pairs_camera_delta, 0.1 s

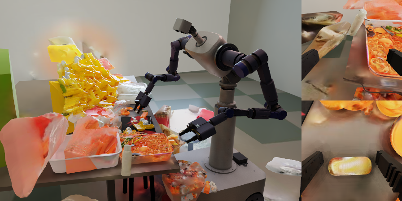R -112 79 2241, -51 86 6, -42 -31 85, 63. L 181 196 1495, -88 45 -16, -32 -32 89, 82. Camera 861, 0 -94 -34

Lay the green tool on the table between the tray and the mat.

R: rotation rx=+0.0 ry=+0.0 rz=+0.1 grip=+1 | L: position x=-1 y=-1 z=-2 rotation rx=+0.0 ry=+0.1 rz=-0.1 grip=-5
